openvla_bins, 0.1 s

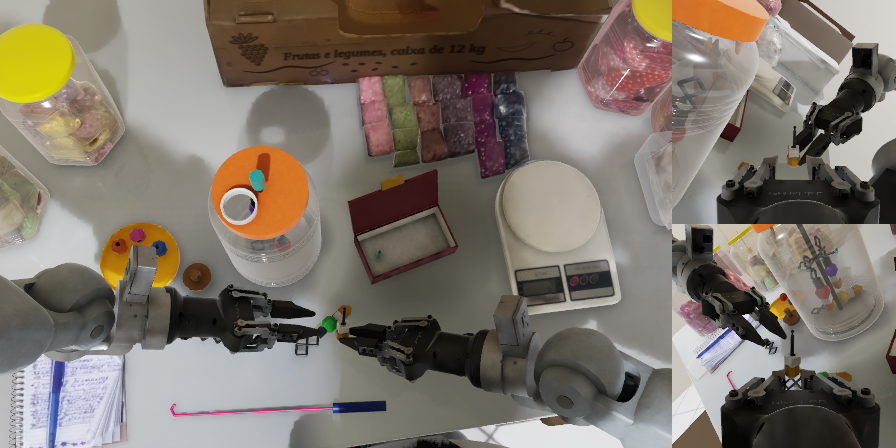R 17 149 898, -87 -7 48, 44 -52 73, 17. L -33 127 879, 93 10 36, 24 58 -78, 32. Camera 980, 0 -33 -95

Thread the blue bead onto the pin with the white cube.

128 128 128 128 128 128 5 118 125 125 129 118 134 88
